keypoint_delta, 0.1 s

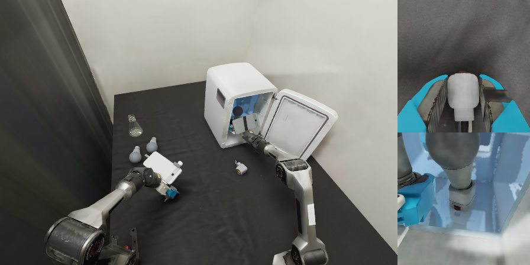R 183 796 842, -38 29 88, 92 0 40, 35. L -99 831 409, 29 89 34, 75 1 -66, 36. Camera 869, 2 73 68, 100 -3 0

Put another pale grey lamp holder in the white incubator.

R502502502535502515471502487 L500503500472500523526500475
